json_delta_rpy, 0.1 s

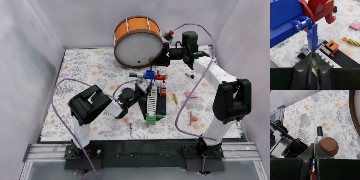R 392 -54 259, 9 98 -17, 93 -15 -34, 0. L 339 -51 98, 67 -74 -5, -74 -66 -6, 7. Camera -126 23 853, 51 2 -86, 0 -100 -2

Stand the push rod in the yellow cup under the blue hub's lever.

{"left": {"position": {"x": 0.0, "y": 0.0, "z": -2.5}, "rotation": {"roll": 0.1, "pitch": 0.1, "yaw": 0.1}, "grip": 0.00}}
